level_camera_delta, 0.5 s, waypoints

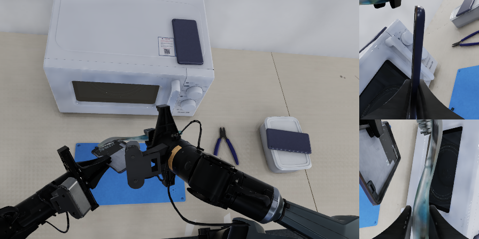R 56 568 230, -35 75 56, -18 -64 75, 16. L -35 651 193, 74 13 66, 41 70 -59, 6. Camera 867, 19 88 43, 98 -21 0

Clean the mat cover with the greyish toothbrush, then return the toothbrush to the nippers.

R507572522497509494484 L500501499569512562494
